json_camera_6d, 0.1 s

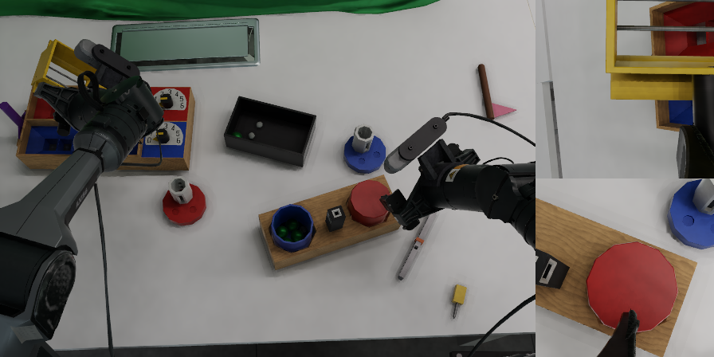R 211 9 782, -27 -1 96, 76 -61 21, 83. L -311 -101 812, -67 -6 74, 68 38 64, 17. Camera 858, -4 -39 -92
{"right": {"position": [0.211, 0.009, 0.782], "rotation": [-0.588, -0.790, -0.173, 0.762, -0.613, 0.208], "gripper": 0.083}, "left": {"position": [-0.311, -0.101, 0.812], "rotation": [0.317, -0.925, 0.209, 0.675, 0.375, 0.635], "gripper": 0.017}}

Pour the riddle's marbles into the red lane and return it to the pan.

{"right": {"position": [0.211, 0.009, 0.782], "rotation": [-0.589, -0.789, -0.173, 0.761, -0.614, 0.208], "gripper": 0.084}, "left": {"position": [-0.226, -0.092, 0.802], "rotation": [0.319, -0.931, 0.178, 0.832, 0.365, 0.418], "gripper": 0.002}}
